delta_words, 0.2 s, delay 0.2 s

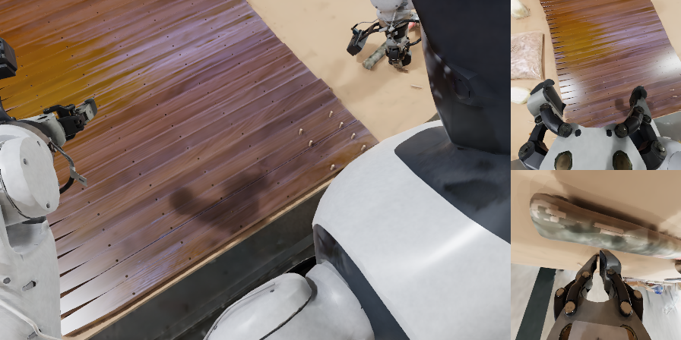R 406 795 731, 35 92 -16, 40 1 92, 4. L -308 466 326, -25 60 76, 95 -1 32, 120. Camera 807, 0 89 45, 100 -1 0

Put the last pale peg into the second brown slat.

R left 10 up 18 near 3 tipaway 1 cw 2 tipright 4 close 4
